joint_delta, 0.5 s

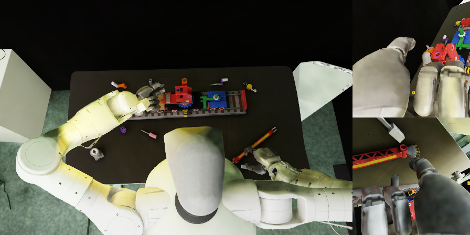R joints 33 -100 -5 132 -114 -34 -20, 192 -266 81, 8 43 -90, -99 15 -1, 33, tips -33 -75 200, -30 -116 200, -15 -76 99, 4 -80 92, 22 -87 79. L joints 136 -51 -55 112 73 -17 -19, 472 91 302, 50 -87 0, -13 -8 -99, 26, tips -34 87 194, -32 120 193, -12 79 97, 5 80 91, 24 86 80. Camera 3 52 1301, 32 -1 -95, -7 -100 -1

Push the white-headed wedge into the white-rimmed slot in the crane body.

R486518477484486471471499m500500500r500500500 L500500500500500500500502t500500500i500499500m500500500
